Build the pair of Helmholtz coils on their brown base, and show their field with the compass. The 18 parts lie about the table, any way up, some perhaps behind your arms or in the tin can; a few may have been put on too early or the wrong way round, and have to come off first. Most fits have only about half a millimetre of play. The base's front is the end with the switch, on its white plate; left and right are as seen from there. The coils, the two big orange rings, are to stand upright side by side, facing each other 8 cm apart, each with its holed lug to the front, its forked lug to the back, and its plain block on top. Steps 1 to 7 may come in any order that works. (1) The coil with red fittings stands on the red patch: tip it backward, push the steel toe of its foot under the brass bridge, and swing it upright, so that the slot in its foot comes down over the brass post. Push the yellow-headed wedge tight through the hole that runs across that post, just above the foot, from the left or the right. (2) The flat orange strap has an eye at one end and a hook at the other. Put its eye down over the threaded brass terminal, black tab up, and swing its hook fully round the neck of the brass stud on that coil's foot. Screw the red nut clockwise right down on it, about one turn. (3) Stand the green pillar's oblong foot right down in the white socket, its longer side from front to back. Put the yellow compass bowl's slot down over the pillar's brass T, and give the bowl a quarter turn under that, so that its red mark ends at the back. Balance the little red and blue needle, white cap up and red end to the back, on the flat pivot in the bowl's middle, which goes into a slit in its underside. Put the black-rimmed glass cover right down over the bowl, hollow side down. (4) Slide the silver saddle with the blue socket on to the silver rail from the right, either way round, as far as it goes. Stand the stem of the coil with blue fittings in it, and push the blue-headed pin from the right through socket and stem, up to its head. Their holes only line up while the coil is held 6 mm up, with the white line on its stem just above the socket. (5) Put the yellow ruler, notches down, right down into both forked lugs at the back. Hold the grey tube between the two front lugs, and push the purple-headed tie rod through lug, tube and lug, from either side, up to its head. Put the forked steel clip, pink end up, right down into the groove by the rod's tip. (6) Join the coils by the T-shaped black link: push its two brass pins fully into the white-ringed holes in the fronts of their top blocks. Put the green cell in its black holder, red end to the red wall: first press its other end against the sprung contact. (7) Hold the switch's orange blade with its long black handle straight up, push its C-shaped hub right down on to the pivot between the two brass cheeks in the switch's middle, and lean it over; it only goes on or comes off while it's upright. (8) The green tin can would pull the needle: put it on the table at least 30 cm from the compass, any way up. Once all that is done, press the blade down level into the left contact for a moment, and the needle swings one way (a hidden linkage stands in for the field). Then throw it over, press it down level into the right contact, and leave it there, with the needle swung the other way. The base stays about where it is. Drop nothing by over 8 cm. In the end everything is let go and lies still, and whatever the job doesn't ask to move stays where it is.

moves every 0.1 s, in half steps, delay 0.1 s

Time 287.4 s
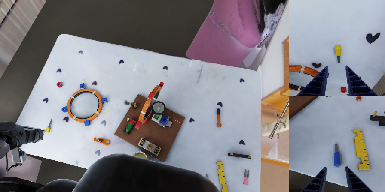C569 R572718226496561579600500505035e606614179 L385716292504597526401500516034e368598230

L496502499
L497502497
L497502497
L497502497
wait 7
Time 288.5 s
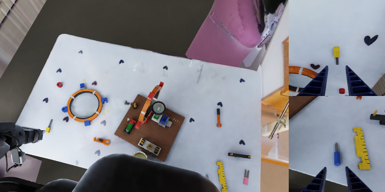C569 R572718226496561579600500505035e606614179 L384716292504597525401500515034e368600230

R501518512500498500500 L501522504
R501532522500496500500 L501538506
R504526524 L501534506
R505522519 L502526508
R502522516502498500500 L502526508
